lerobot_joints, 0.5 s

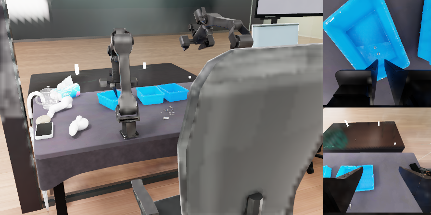R joints 0 70 73 -44 1 1, 354 -235 270, 75 -1 -66, -3 -100 -1, 85. L joints -8 105 76 -57 0 4, 342 181 57, 6 -1 -100, -22 -98 -1, 14. Camera -1027 516 521, 86 -36 -35, -38 -92 0
{"right_j1.pos": -0.4, "right_j2.pos": 70.3, "right_j3.pos": 72.9, "right_j4.pos": -43.9, "right_j5.pos": 0.6, "right_j6.pos": 1.3, "right_grip.pos": 99, "left_j1.pos": -8.4, "left_j2.pos": 104.9, "left_j3.pos": 75.6, "left_j4.pos": -57.0, "left_j5.pos": -0.1, "left_j6.pos": 4.1, "left_grip.pos": 16}

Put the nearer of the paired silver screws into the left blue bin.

{"right_j1.pos": -0.4, "right_j2.pos": 70.3, "right_j3.pos": 72.9, "right_j4.pos": -43.9, "right_j5.pos": 0.6, "right_j6.pos": 1.3, "right_grip.pos": 99, "left_j1.pos": -9.3, "left_j2.pos": 98.3, "left_j3.pos": 74.3, "left_j4.pos": -59.2, "left_j5.pos": -0.1, "left_j6.pos": 3.3, "left_grip.pos": 44}
